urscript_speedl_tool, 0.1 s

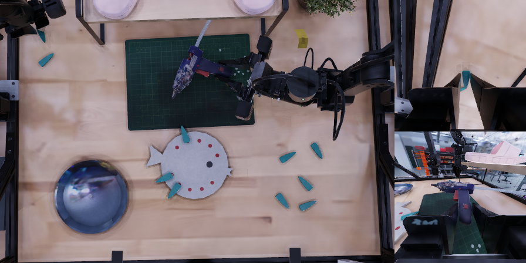R 50 768 179, -93 22 31, 31 -3 95, 26. L -370 806 287, 1 100 0, 93 -1 37, 15. Camera 844, 0 100 6, 100 0 0

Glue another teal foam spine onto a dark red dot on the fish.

speedl(in_tool([0.000, 0.000, 0.000, 0.00, 0.00, 0.00]), a=5) # right
rq_move(255) # right
speedl(in_tool([-0.050, 0.021, -0.054, 0.02, 0.06, 0.36]), a=5) # left
rq_move(225) # left
